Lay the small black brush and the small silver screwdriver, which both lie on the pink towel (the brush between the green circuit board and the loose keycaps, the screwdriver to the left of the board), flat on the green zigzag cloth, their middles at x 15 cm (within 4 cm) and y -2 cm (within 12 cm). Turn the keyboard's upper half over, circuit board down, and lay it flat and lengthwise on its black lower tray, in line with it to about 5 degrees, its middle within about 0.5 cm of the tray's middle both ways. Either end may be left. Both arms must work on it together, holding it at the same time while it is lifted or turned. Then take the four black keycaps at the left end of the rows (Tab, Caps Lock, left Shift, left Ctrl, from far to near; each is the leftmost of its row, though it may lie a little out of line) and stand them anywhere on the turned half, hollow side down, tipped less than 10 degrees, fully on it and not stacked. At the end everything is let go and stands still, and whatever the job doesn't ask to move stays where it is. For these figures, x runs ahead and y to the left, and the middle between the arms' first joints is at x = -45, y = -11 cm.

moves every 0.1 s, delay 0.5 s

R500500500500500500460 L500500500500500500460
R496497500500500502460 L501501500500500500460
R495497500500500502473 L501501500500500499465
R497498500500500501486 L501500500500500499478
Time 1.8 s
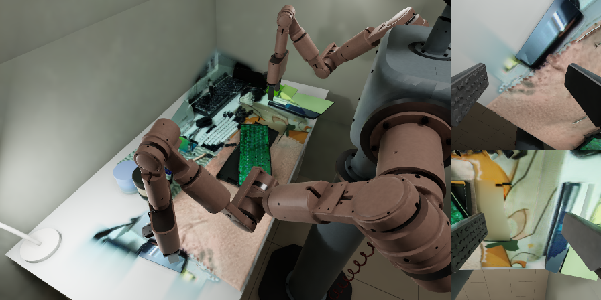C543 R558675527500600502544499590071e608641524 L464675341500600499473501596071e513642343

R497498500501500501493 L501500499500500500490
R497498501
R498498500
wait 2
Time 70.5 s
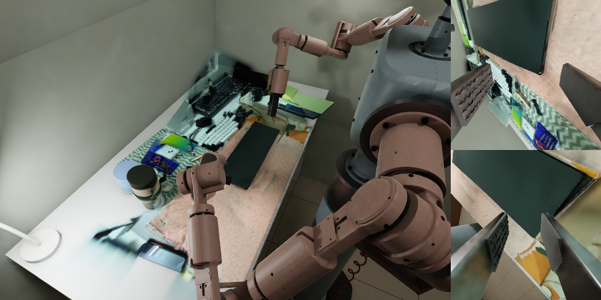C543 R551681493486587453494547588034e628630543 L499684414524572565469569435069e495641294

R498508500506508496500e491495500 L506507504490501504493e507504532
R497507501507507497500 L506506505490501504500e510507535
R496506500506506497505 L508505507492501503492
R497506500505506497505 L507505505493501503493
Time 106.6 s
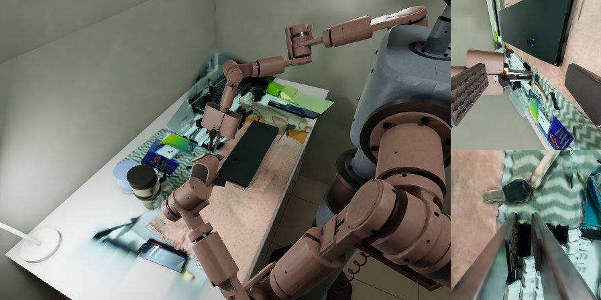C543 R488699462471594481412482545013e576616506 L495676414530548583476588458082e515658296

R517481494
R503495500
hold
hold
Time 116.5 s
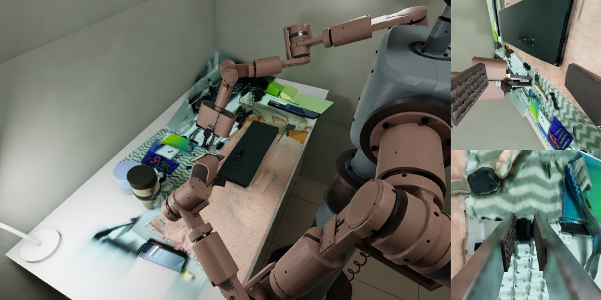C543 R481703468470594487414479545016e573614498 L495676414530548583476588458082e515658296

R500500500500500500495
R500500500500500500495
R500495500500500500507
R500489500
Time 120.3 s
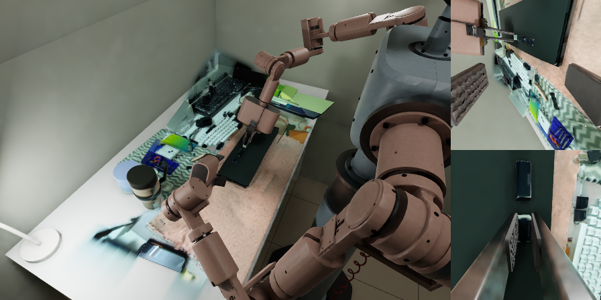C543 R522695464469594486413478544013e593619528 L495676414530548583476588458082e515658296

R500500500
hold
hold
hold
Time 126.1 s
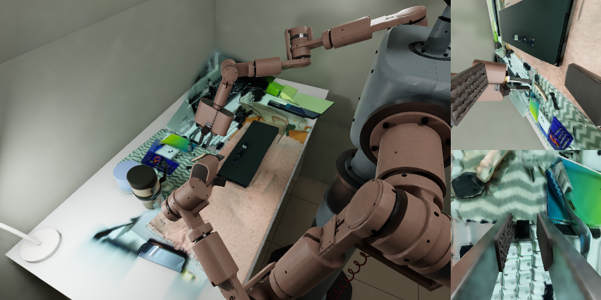C543 R477702469466593485415476547024e573616498 L495676414530548583476588458082e515658296

R500503500
R500503500
R500500500
R500500500
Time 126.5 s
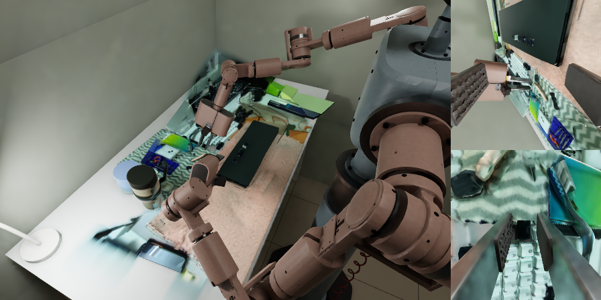C543 R477703469466593485415476547024e573617498 L495676414530548583476588458082e515658296

hold
hold
hold
hold
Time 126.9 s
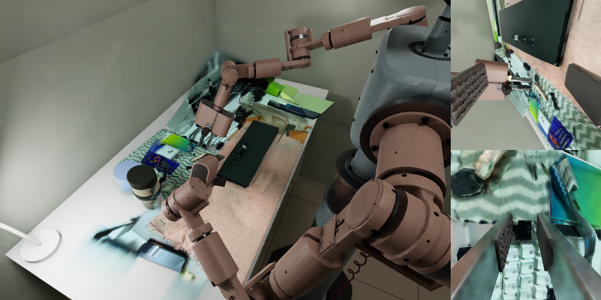C543 R477703469466593484415476547024e574617498 L495676414530548583476588458082e515658296

R500500500500500500495
R500500500500500500495
R500501500500500500495
R500501500500500500495
R500500500500500500495
R500500500500500500495
R500500500500500500495
R501500500500500500495
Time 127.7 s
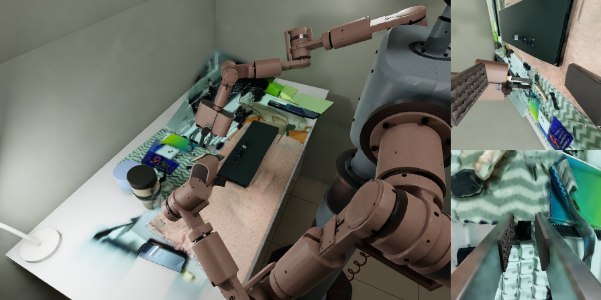C543 R477703469466593484415476547020e574617498 L495676414530548583476588458082e515658296

R500500500500500500495
R500500500500500500495
R500500500500500500495
R500500501500500500507
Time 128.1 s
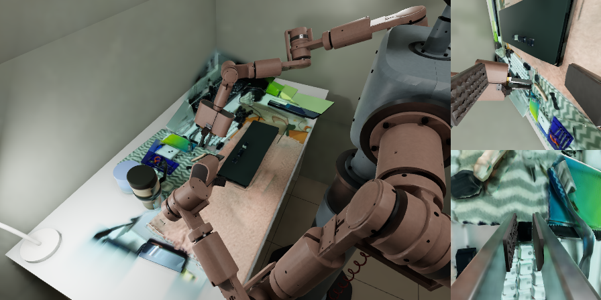C543 R477703469465592484415476547014e574617498 L495676414530548583476588458082e515658296

R500494500
R500489500
R500483500
R499478500
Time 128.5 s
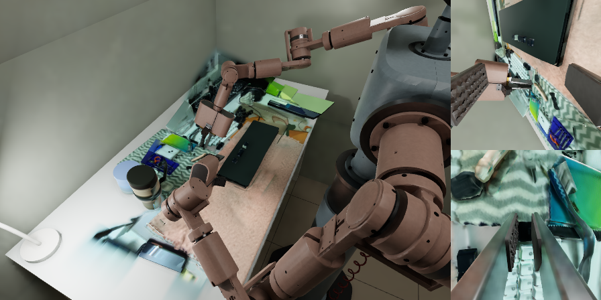C543 R477703469465592484415476547013e574617498 L495676414530548583476588458082e515658296

R499486501
R499495501
hold
hold
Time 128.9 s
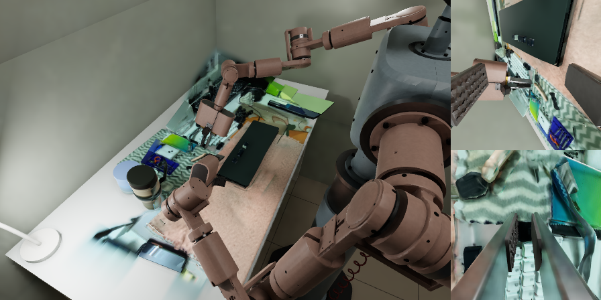C543 R478700468466593484415477547013e574616499 L495676414530548583476588458082e515658296

hold
R501499501e501500501
R502497504e503502507
R505496507500501502500e507504514
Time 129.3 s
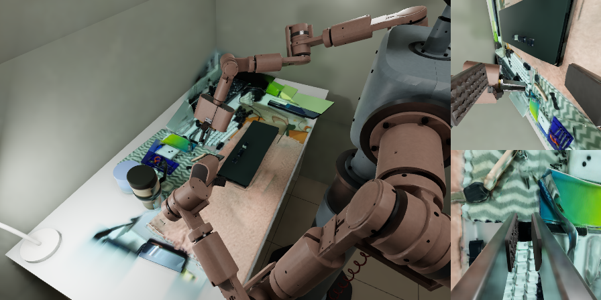C543 R477696469466593485415476547013e574615501 L495676414530548583476588458082e515658296

R509494510500501503500e513507523
R516495513501500503500e517507528
R522495512e520507531
R530496511501499501500e523507533
R538498510e528507535
R545501508e530506535
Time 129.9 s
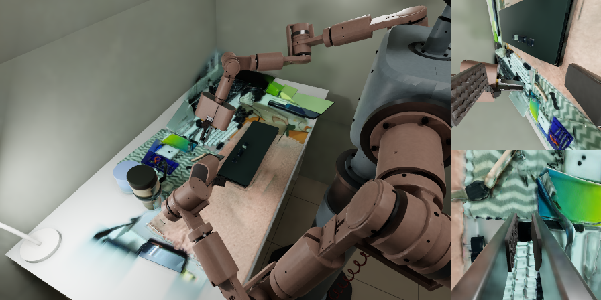C543 R479693471463592485416474547013e577616506 L495676414530548583476588458082e515658296

R551503505500498500500e532505534
R553504502500497499500e532503531
R555506502500498497500e530502527
R553505500500498497500e527501523
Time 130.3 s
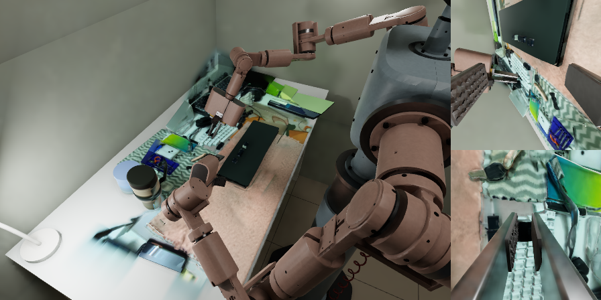C543 R491691474461591485417472547013e586619519 L495676414530548583476588458082e515658296

R545503498500498498500e523500518
R536504500500498498500e518499514
R521502500e511499508
R508501501e504500503
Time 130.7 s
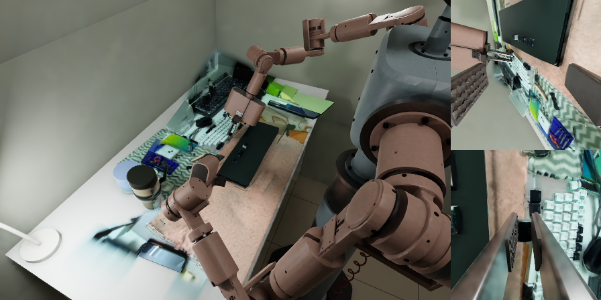C543 R512692475463591484415474546013e598620531 L495676414530548583476588458082e515658296

hold
hold
hold
hold
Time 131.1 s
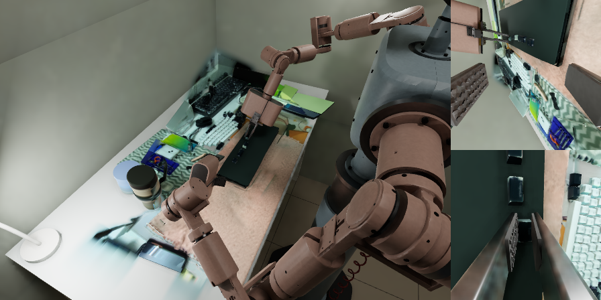C543 R527694474466592483413476544013e605620537 L495676414530548583476588458082e515658296

R499500499500500500490
R498501499
hold
R499501500
R500502500
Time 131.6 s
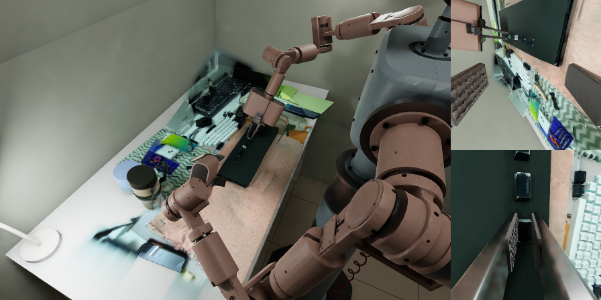C543 R527694474466592483413476544013e606620537 L495676414530548583476588458082e515658296

R500502500
R500503500e498495501
R500503500e497495501
R500500500
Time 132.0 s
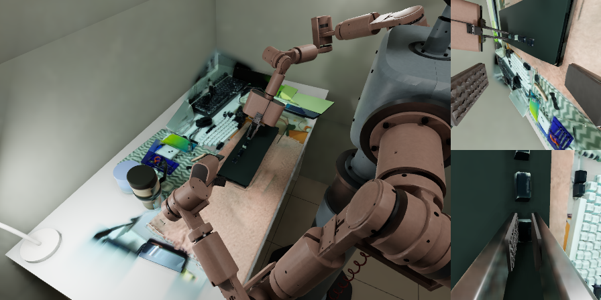C543 R527694474466592483413476544013e606620537 L495676414530548583476588458082e515658296

R500500500
hold
hold
hold
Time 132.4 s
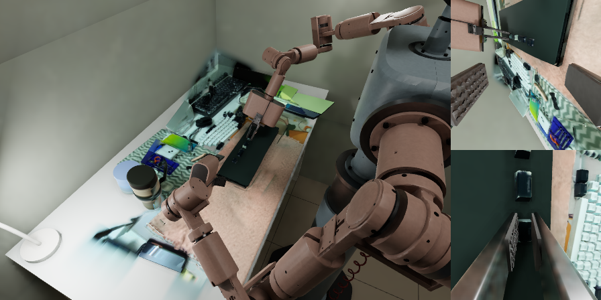C543 R527695474466592483413476544013e606620538 L495676414530548583476588458082e515658296

R500499500
R500499500500500500514
R500500500500500500514
R500500500500500500507
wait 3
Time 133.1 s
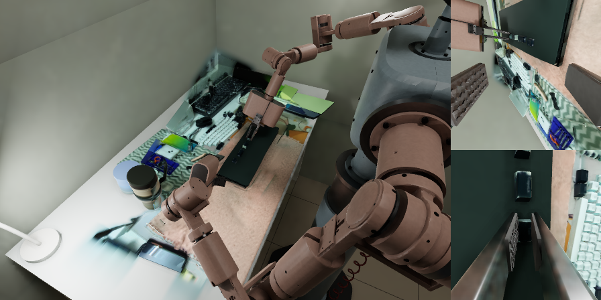C543 R527695474466592483413476544023e606619538 L495676414530548583476588458082e515658296

R500494500
R500487500
R499480500500500500524
R499475500500500500524
R499471500500500501508
R499469500e494476506
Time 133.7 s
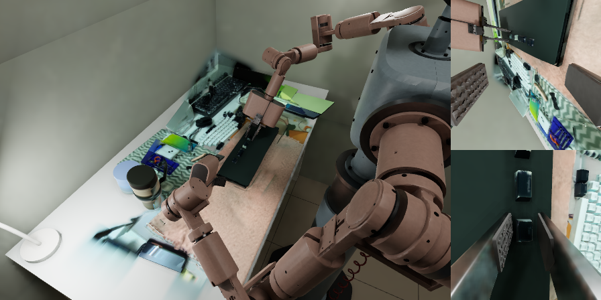C543 R528694474467593483413477544026e605618538 L494676414530548583476588458082e515658296

R499481501e495482504
R498493502
hold
hold
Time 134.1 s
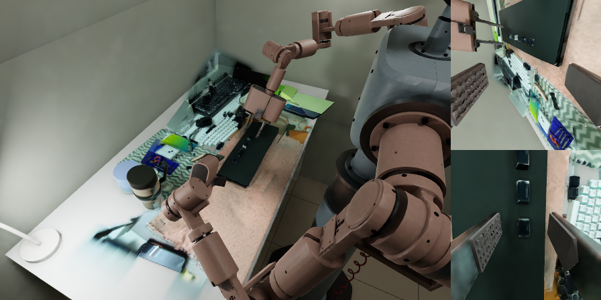C543 R528684474466593483413477544050e603614539 L494676414530548583476588458082e515658296

hold
hold
hold
hold
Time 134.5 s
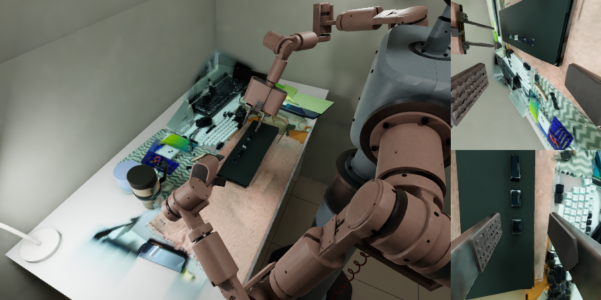C543 R527680474465592483413476544050e602610540 L494676414530548583476588458082e515658296

hold
hold
hold
hold
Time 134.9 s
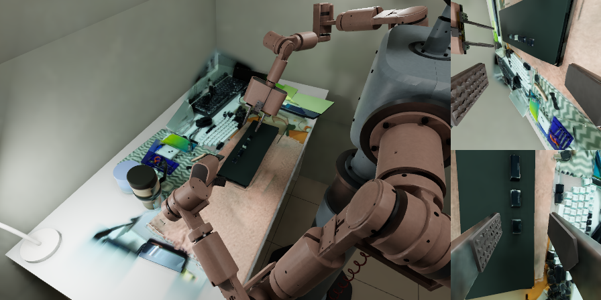C543 R527680474465592483413476544050e602610540 L494676414530548583476588458082e515658296

hold
hold
hold
hold
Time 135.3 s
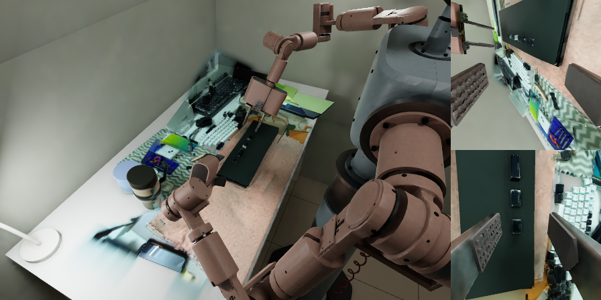C543 R527680474465592483413476544050e602610540 L494676414530548583476588458082e515658296

done
